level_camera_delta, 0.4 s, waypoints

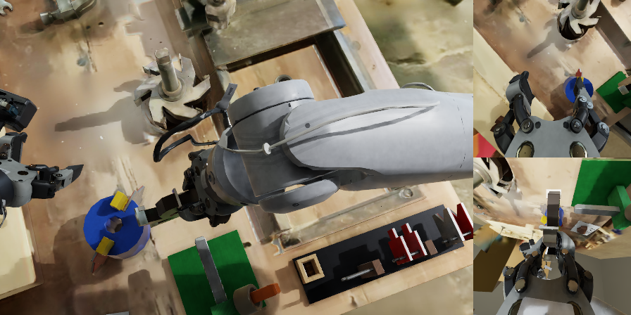R -59 585 142, -41 91 5, 33 20 -92, 18. L -278 627 206, 21 79 58, 94 0 -34, 82. Camera 798, 0 95 32, 100 0 0

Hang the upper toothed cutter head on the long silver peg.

R503554490496500496482 L500500500500500500501
